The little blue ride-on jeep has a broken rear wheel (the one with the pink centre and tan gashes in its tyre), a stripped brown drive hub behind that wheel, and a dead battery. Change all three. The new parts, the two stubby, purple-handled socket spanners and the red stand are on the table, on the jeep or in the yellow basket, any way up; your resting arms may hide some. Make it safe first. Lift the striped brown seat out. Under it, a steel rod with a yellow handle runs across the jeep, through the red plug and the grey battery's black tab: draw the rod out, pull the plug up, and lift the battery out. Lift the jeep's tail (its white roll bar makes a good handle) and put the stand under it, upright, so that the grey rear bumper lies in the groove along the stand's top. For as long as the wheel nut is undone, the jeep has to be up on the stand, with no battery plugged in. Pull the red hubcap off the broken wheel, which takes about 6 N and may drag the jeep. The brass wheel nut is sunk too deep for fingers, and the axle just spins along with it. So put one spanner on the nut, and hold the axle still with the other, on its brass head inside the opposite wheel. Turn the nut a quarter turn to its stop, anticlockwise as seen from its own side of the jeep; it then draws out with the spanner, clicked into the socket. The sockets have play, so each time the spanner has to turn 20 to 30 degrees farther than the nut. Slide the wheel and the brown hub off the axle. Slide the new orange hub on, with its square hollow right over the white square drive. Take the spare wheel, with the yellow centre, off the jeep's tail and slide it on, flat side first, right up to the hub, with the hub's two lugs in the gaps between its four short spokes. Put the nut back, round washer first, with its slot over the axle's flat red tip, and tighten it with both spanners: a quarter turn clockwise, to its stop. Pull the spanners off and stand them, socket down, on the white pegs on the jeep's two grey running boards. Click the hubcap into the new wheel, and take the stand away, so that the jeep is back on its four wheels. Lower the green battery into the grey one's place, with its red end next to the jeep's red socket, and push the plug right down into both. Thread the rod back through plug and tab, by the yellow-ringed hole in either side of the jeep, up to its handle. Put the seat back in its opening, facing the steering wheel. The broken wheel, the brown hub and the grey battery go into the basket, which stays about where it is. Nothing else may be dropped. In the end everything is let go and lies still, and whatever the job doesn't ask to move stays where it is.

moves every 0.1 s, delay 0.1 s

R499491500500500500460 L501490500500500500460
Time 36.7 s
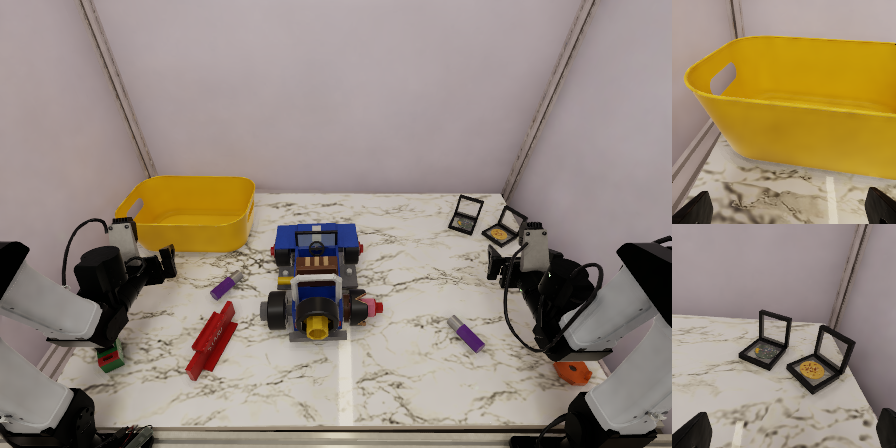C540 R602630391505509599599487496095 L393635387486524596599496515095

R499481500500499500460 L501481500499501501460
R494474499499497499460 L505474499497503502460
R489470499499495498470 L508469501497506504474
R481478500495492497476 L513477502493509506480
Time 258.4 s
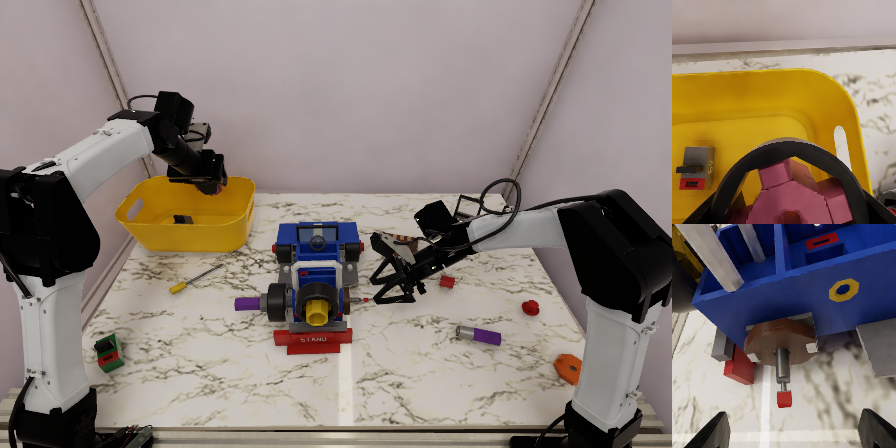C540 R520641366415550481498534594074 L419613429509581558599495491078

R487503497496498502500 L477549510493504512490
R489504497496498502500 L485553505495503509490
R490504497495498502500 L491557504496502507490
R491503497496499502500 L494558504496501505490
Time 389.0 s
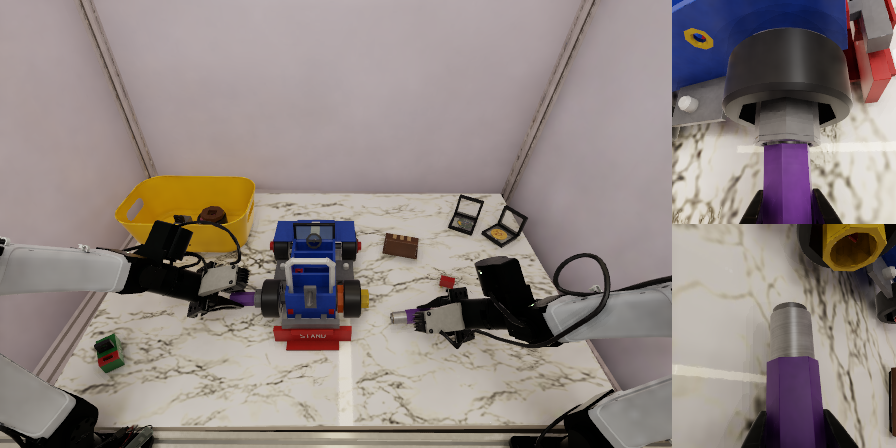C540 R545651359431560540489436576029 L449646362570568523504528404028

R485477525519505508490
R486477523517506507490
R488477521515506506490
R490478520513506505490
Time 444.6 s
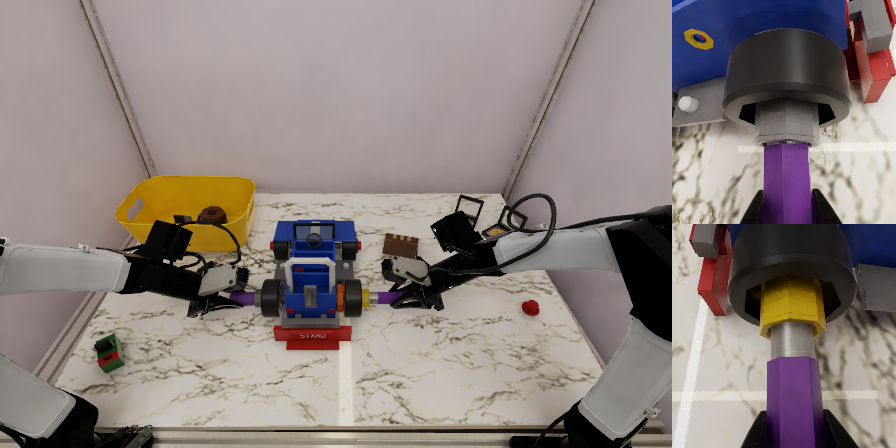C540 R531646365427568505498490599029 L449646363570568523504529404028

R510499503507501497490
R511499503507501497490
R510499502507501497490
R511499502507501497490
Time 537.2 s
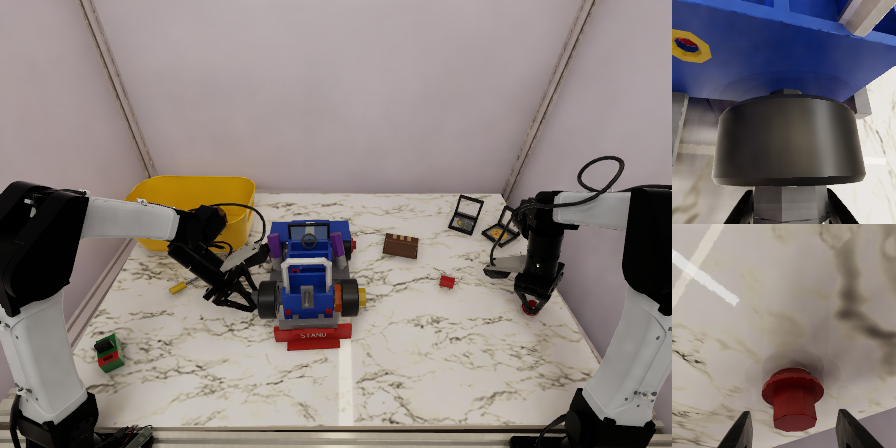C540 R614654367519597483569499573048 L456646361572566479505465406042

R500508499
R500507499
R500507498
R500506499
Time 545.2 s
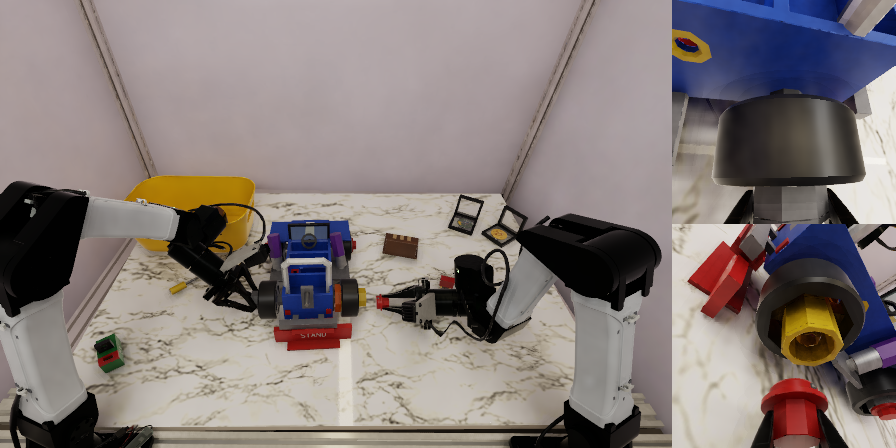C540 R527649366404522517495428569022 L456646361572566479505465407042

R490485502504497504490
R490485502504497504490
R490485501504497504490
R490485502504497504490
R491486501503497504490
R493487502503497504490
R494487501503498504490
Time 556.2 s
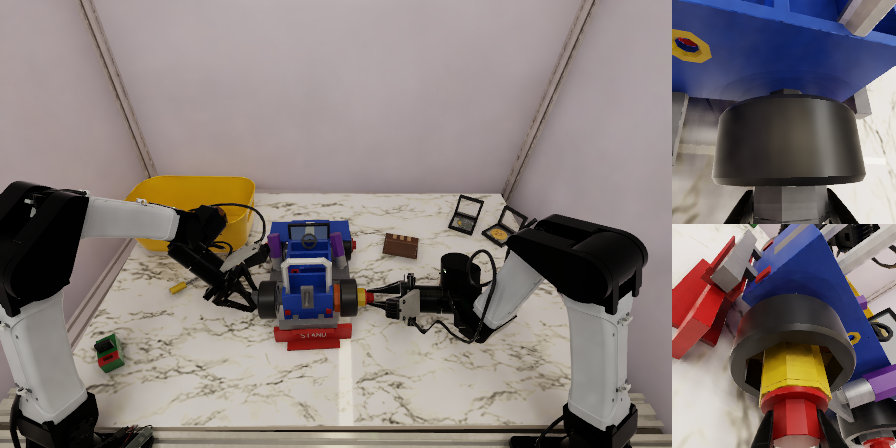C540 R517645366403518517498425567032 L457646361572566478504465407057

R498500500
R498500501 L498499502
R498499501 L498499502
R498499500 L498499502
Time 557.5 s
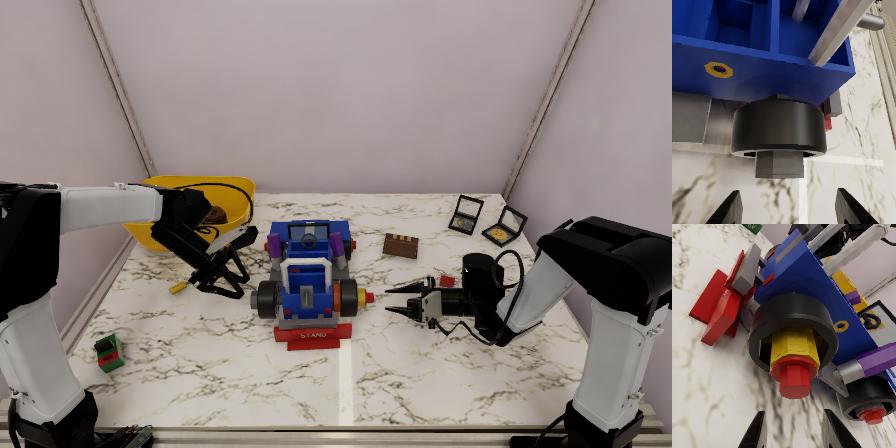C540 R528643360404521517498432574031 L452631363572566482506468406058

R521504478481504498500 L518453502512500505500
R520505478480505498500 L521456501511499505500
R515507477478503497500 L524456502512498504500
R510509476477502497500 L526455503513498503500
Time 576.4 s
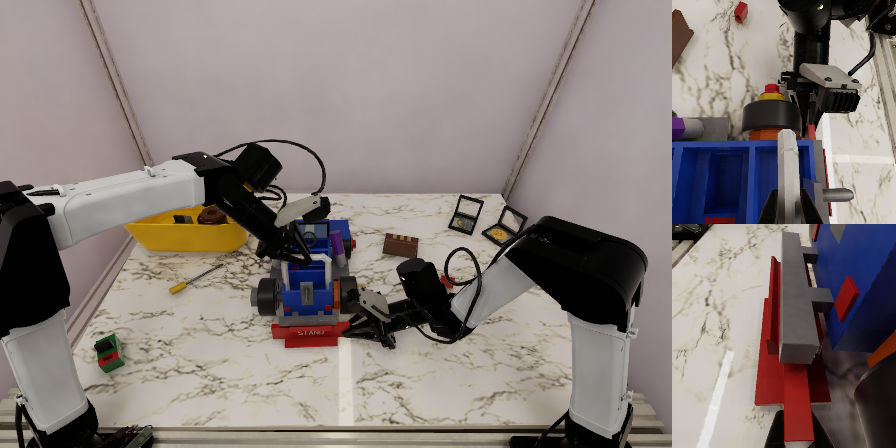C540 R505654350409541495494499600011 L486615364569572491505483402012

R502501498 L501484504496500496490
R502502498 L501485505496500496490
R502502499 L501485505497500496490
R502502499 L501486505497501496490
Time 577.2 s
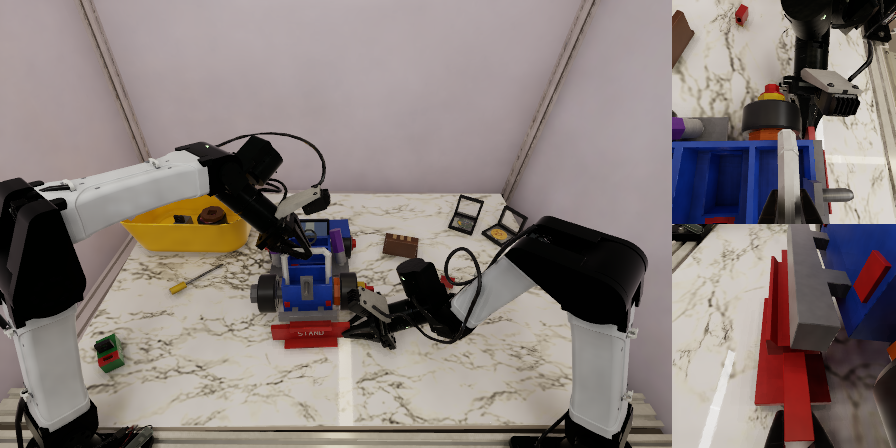C540 R505654350409541494493499600011 L486613366569572488505479402012

R502502499 L501490501500500497490
R502502499 L501490501500501497490
R502502499 L501490501500501497490
L501490500500501497490
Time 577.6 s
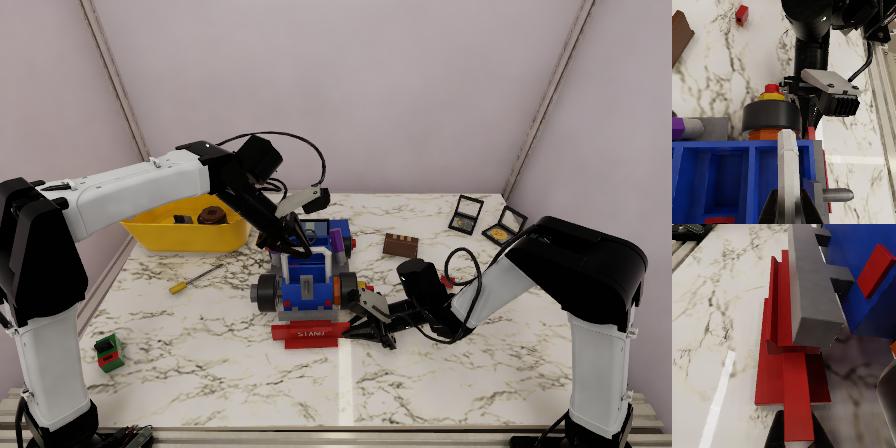C540 R505655349409541494493499600011 L486613366569572487505478403012

L501491500500500497490
L501490500500500497490
L501490500500500497490
L501490501500501497490
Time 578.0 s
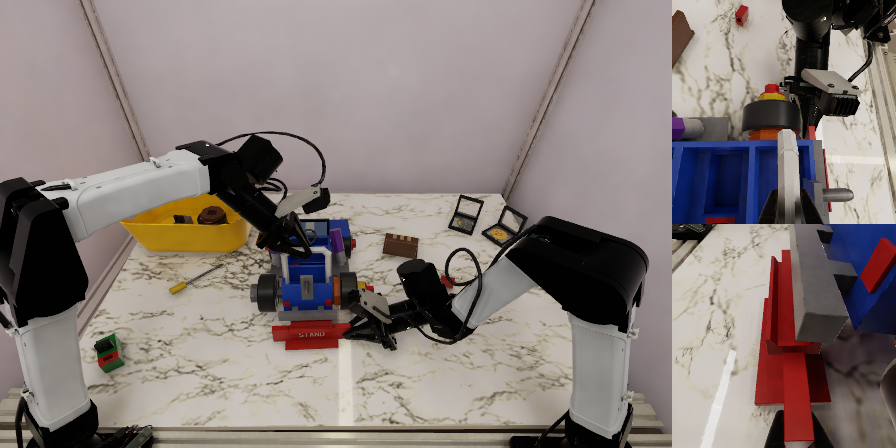C540 R505655349409541494493500600011 L486613366569572487505478403012

L501490500500501497490
L501490500500500497490
R500499494 L501490500500500497490
R500499488 L501491500500500497490
R500498480 L501491501500500497490
R498497479 L501491500500501497490
R495496482 L501491500500501497490
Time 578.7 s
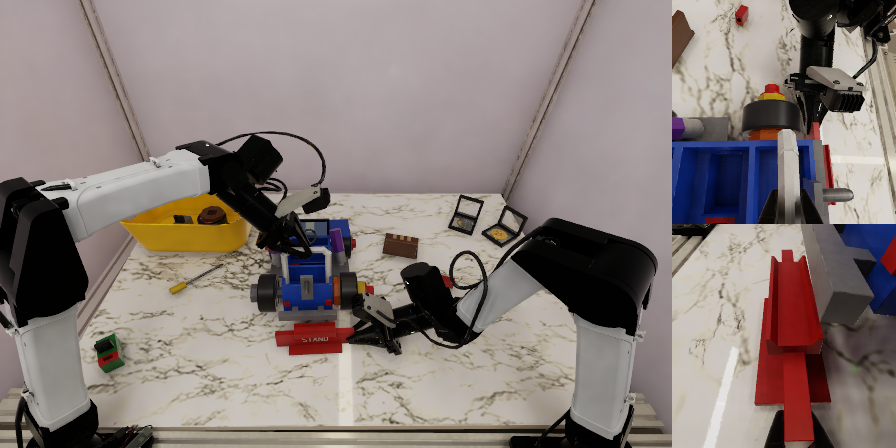C540 R507655345410542493493500600011 L486613366569572487505478403012

R494496485 L501491501500500497490
R495497489 L501490500500500496490
R495497490500502502490 L501490500500501497490
R495497490 L501491501500500497490
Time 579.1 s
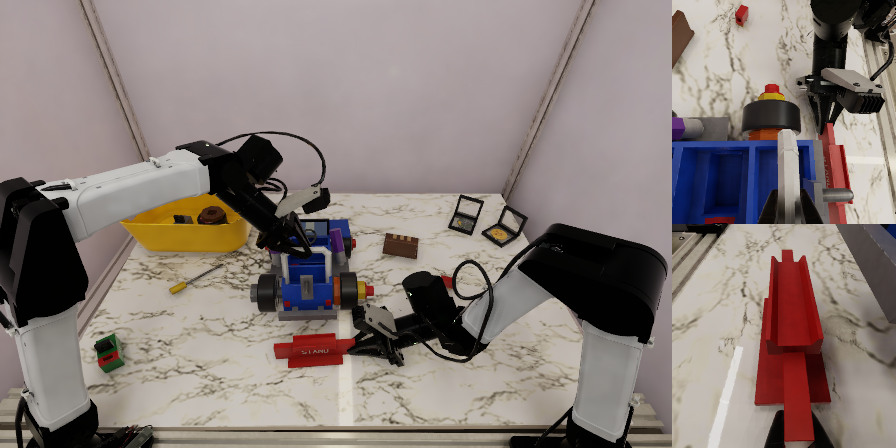C540 R507655340410543493492500600011 L486613366569572487505478403012

R494496494 L501491500500501497490
R495497495500502502490 L501490500500501497490
R495498494500502502490 L501490500500501497490
R495498492500502502490 L501491500500500497490
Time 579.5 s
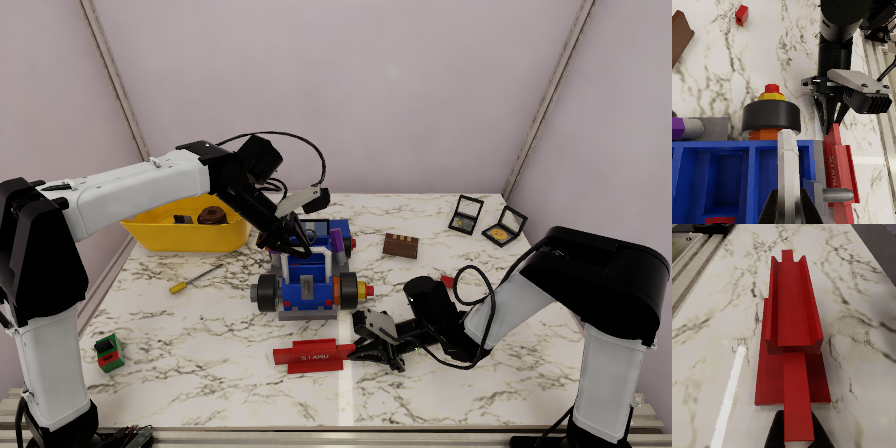C540 R507655338410542492491500600011 L486613366569572487505478403012

R495498494 L501490501500500497490
R494499495 L501491500500500497490
R495499499 L501491500500501497490
R495498500 L501491500500500497490
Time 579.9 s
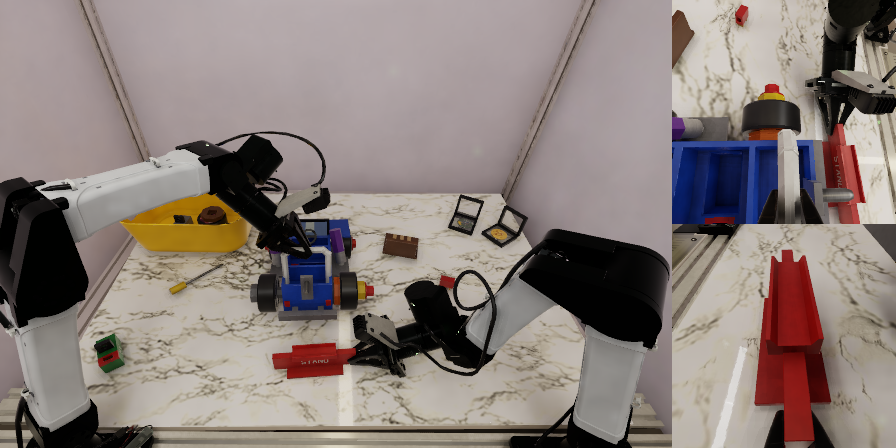C540 R507655336410542492491500600011 L486613366569572487505478403012

R495499500 L501491500500500497490
R495499500 L501490500500500497490
R495499500 L501491500500500497490
R495498500 L501491500500501497490
R495498500 L501491500500500497490
R496499500 L501491500500500497490
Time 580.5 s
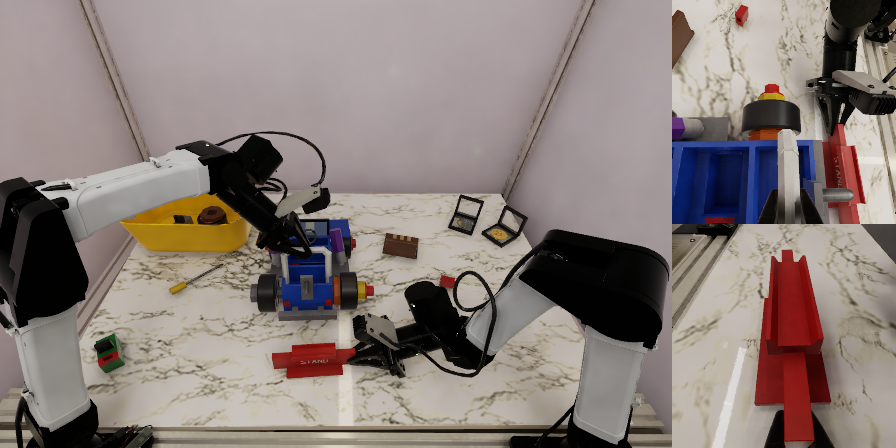C540 R507655335409542492492500600011 L486613366569572487505478403012

R496499501 L501491501500500497490
R497500501 L501490500500501497490
R497500501 L501490500500501497490
R497500501 L501490500500500497490
R497500501 L501490501500500497490
R497500500 L501490500500501497490
R497500500 L501490500500501497490
R497500500 L501490500500500496490
R498501500 L501490500500501497490
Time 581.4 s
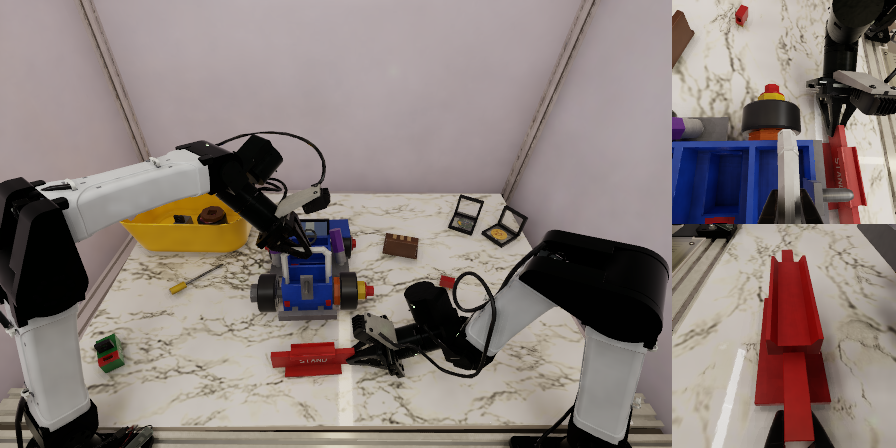C540 R507655335409541493492500600011 L486613366569572487505478403012

R498501500 L501491501500500497490
R498501500 L501490500500500497490
R498501500 L501490500500500497490
R498501500500501500518 L501493499501500497490
R498501500500501500518 L501496498502500497490
R508498501500501500517 L501499496503500498490
R520499501499501497500 L501502495505500498490
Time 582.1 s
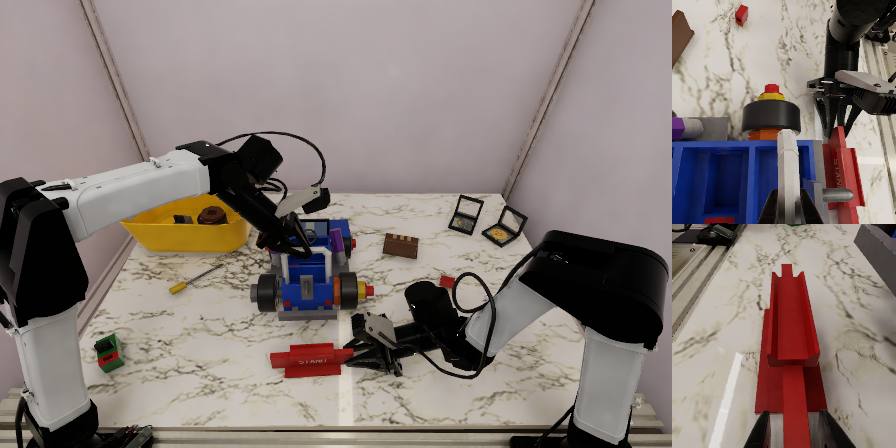C540 R505652336408538494492497600028 L486613366569571487505478403012

R528499500498501496500 L501503495506500499490
R530500500497500495500 L500503495507500500490
R527506499496500494500 L500502497508499500490
R524513495495499492500 L499502498510499501490
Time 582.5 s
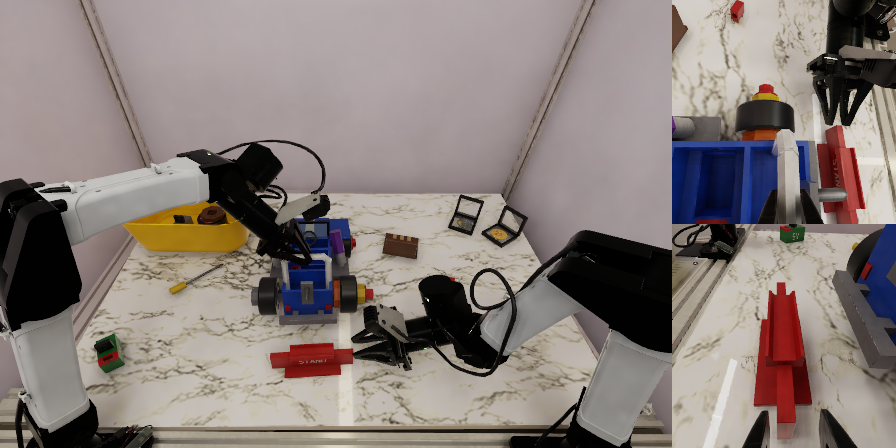C540 R510647337406535497494494600028 L486616364569571487504478403013

R520518493494498492500 L499502499511499501490
R517518493494498492500 L499501500511499501490
R513519494494499493500 L499501500511499501490
R512518494495499493500 L500501500512499501490
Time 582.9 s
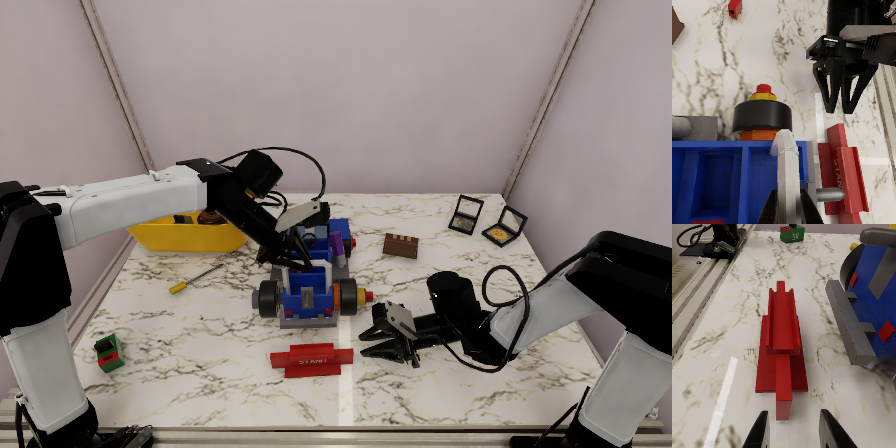C540 R513646337407536496494495600028 L486618362569571489504481402013

R510517494495499493500 L500501500512499501490
R510517495495499493500 L500501500512499501490
R509516496495500493500 L500501501512499501490
R509516496495500494500 L500501501512499501490
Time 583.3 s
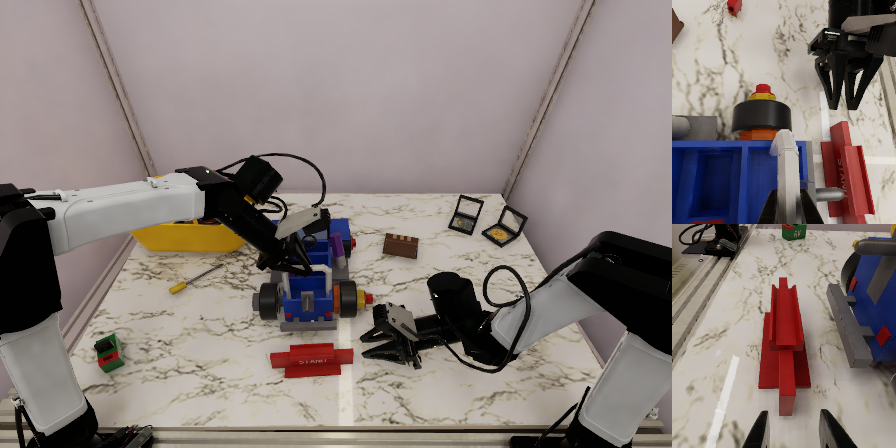C540 R514646337407536495493495600028 L486620361569572492505484401013

R509516496495500494500 L500502501511499501490
R509516496495500494500 L499505501511499502490
R509516496495500494500 L500508501510499502490
R509516496495500494500 L500511501509499503490
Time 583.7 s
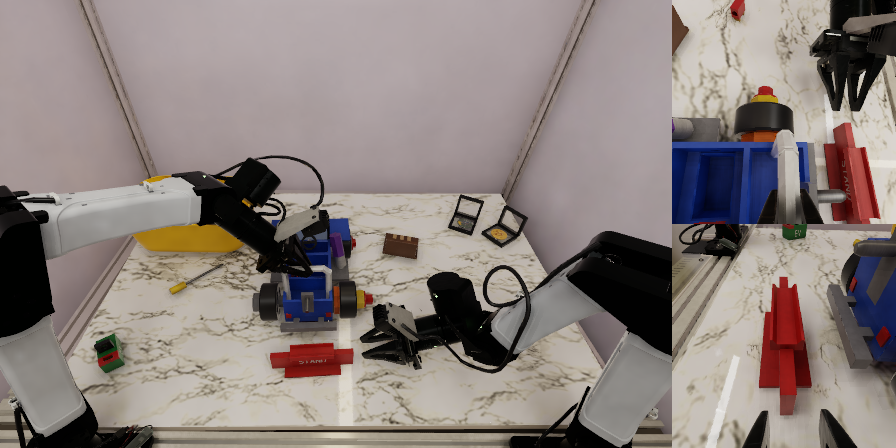C540 R514646337407536495493495600028 L486620361570571494505487401013

R509516496496500494500 L499511500509500504490
R508515496496500494500 L499512501508500504490
R507513497496500495500 L499513501507500505490
R505510497497499496500 L499513500507500505490
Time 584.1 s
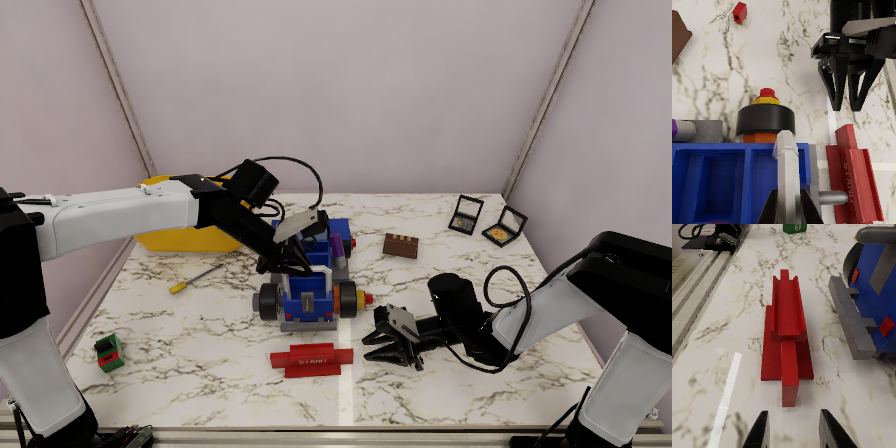C540 R515648336408538495493497600028 L487620361571570495505488401013

R504509498497500496500 L499513500507500505490
R504509498497499497500 L499513500507500505490
R504508498497500497500 L499513500507500505490
R503508498498500497500 L499513500507500505490
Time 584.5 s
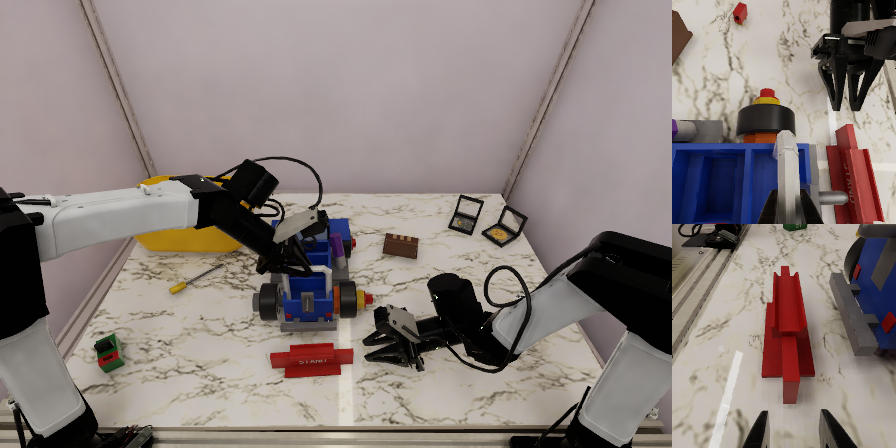C540 R515648336408538495493497600028 L487620361571570495505488401013

R503508498498500497500 L499513500507500505490
R503508498498500497500 L499513501506500505490
R503508498498500497500 L499513501506500506490
R503508498498500497500 L499513500506500506490
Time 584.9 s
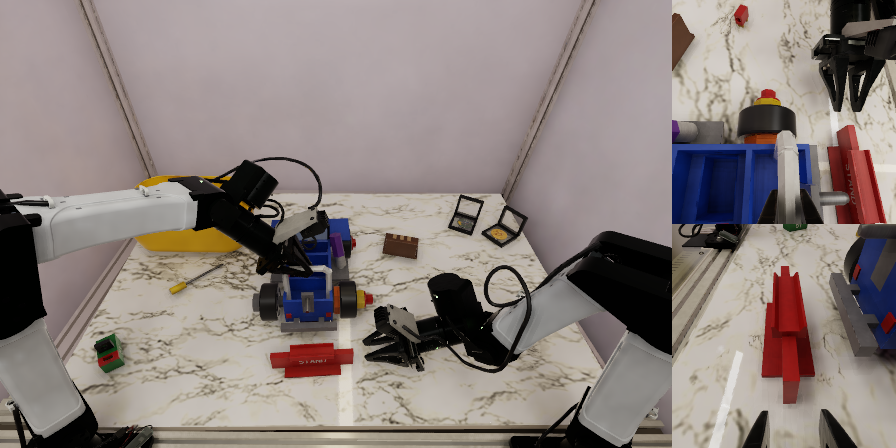C540 R515648336408538495493497600028 L487620361572569496505489401012

R503508498498500497500 L499513501506500506490
R503508498498500497500 L499513501506500506490
R503507498498500497500 L498513501506500506490
R502506499 L498513501506500506490
R502504499 L498513501506500506490
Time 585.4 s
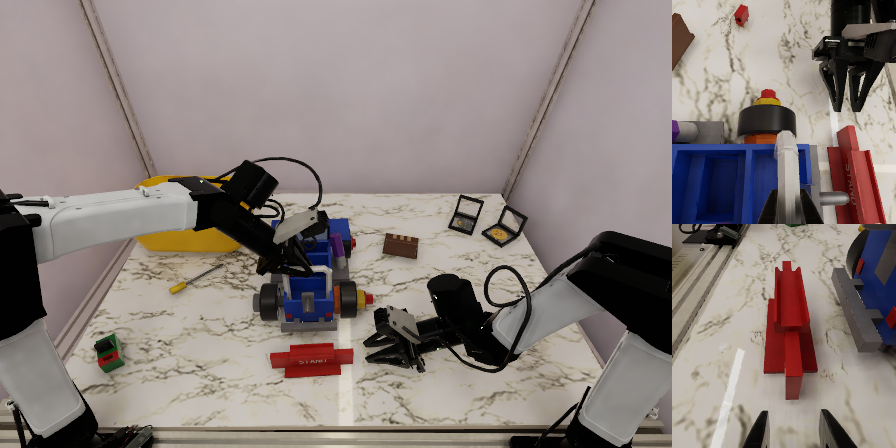C540 R516650336409540494493499600028 L487620361572569496505489401012

R501502500 L498513501506500506490
R501502500 L498513501506500506490
L498513501505500506490
L497512502504500505490
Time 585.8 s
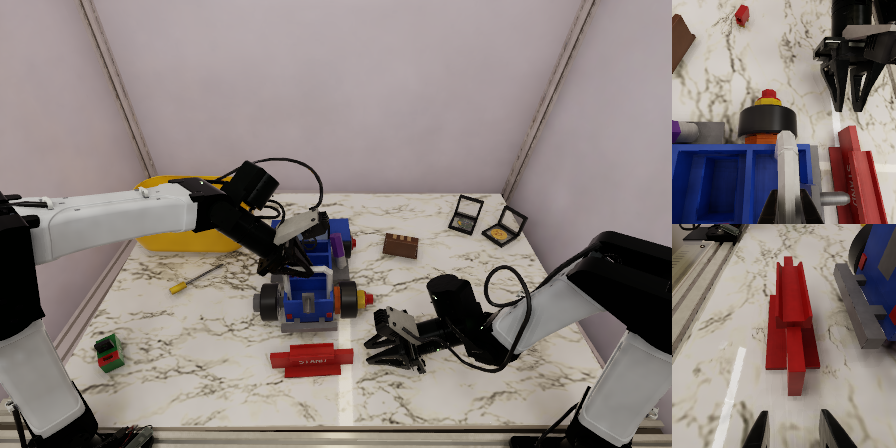C540 R516650336409541494493499600028 L487620361572570498506492400012

L497512502503500505490
L497512502503500505490
L497512502502500505490
L497512502502500505490
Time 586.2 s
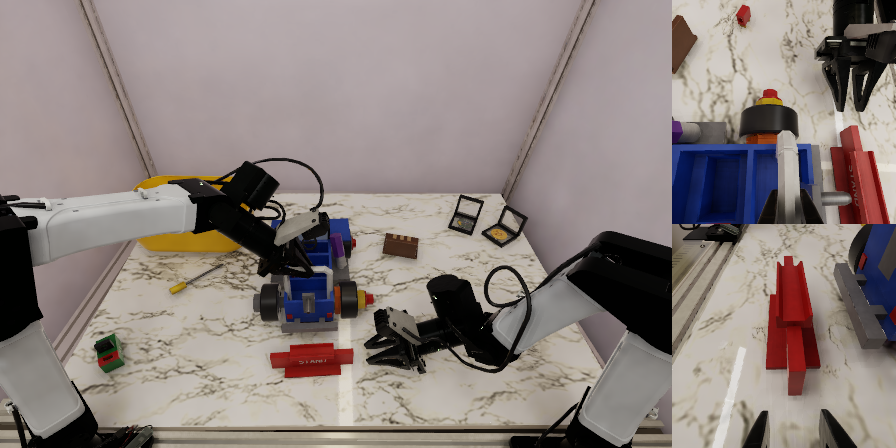C540 R516650335409541494493499600028 L487620361571570499506492400012

L497512502502500505490
L497512502502500505490
L497512502502500505490
L497512502502500505490
L497512502502500505490
L497512502502500505490
L496512502501500504490
L496512502501500504490
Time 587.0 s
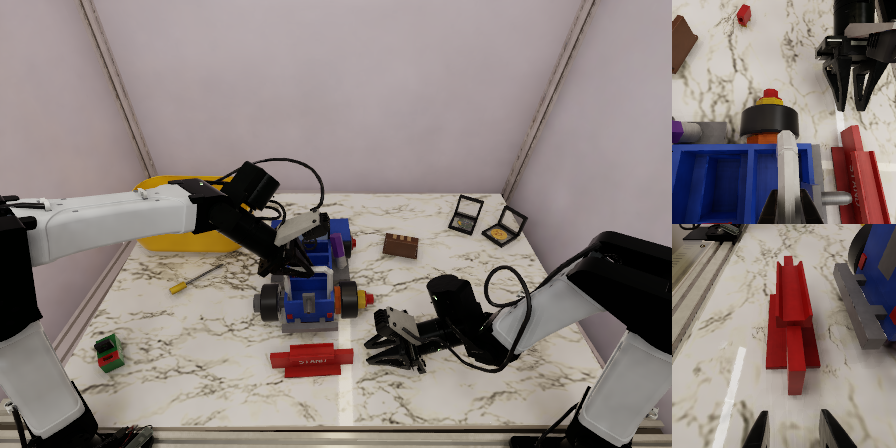C540 R516650336409541494493499600028 L487620361571570499506493400012

L496512502501500504490
L496512502501500504490
L496512502501500504490
L496512502501500504490
L496511502501500504490
L496512502501500504490
L497512502501500504490
L497512502501500504490
L496512502501500504490
L496511502501500504490
L496512502501500504490
L497512502501500504490
L497512502501500504490
L496512502501500504490
L496512502501500504490
L496512502501500504490
L496512502500500504490
L496512502500500504490
L497512502500500504490
L496511502501500504490
L498507501500500503490
L500502500500500501490
L500501500
L500500500
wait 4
L500500500500500500540
L500500500500500500540
L500500500500500500534
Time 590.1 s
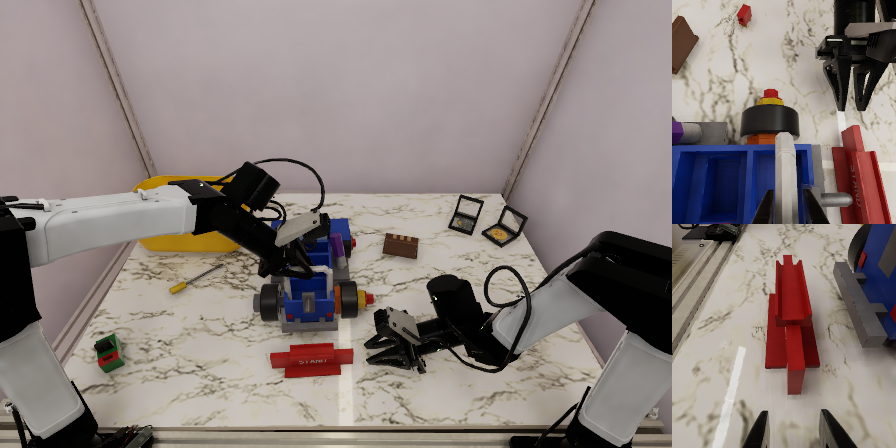C540 R516650336409541494493499600028 L488621359571571499504494400050

L496500505
L494500508
L494500508
L494500508
L490488508
L486476508
L481466505499496500500
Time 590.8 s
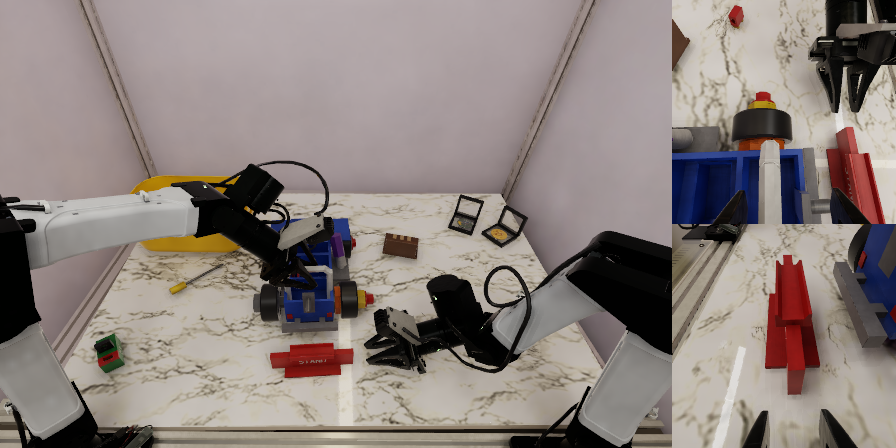C540 R516650336409541494493499600028 L488621358570572498504493400051

L478455505500494500500
L470455499499489502500
L463459494497484504500
L455468491494478506500
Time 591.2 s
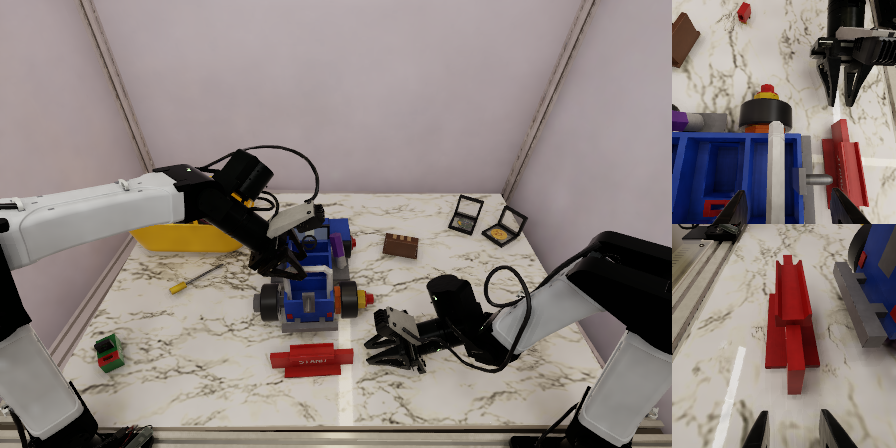C540 R516650336409541494493499600028 L482612358568573501511492401051

L451476490492474508500
L448487489491472509500
L446497487489471510500
L446503486489470510500
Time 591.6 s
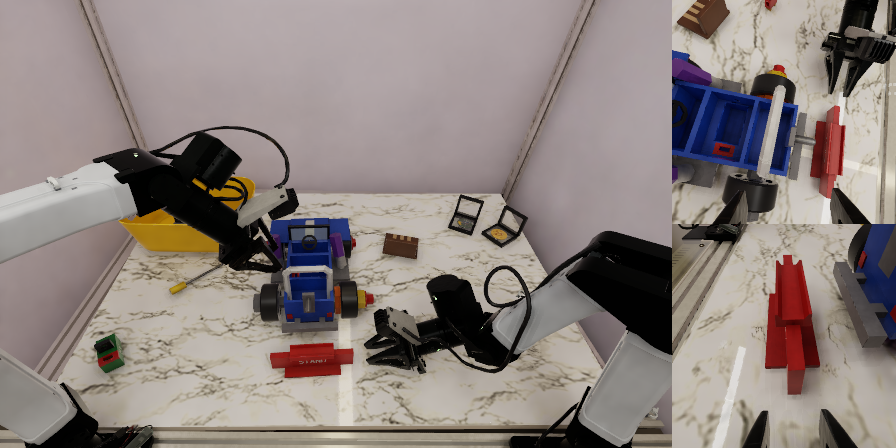C540 R516650336409541494493499600028 L469605353562578512532488406051

L446504487490469509500
L447505487491468509500
L447506487492468508500
L448507487493468508500
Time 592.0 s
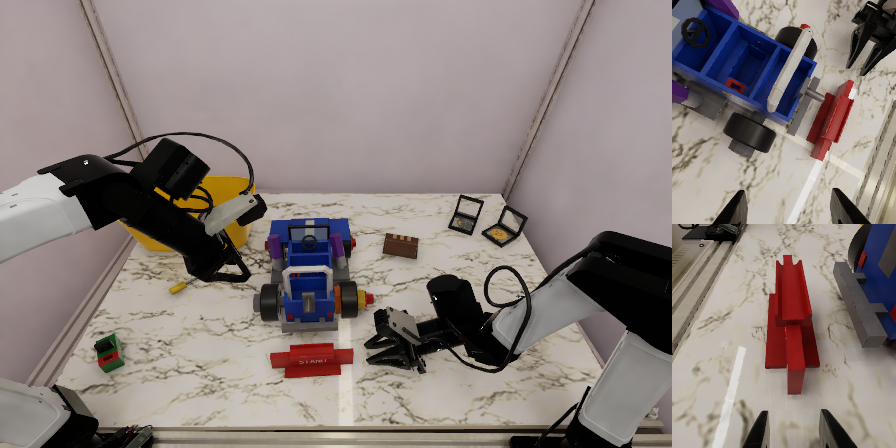C540 R516650336409541494493499600028 L455606348551584520556485419051

L448510487493468508500
L448511488494467507500
L448512488495467507500
L449513488496467507500
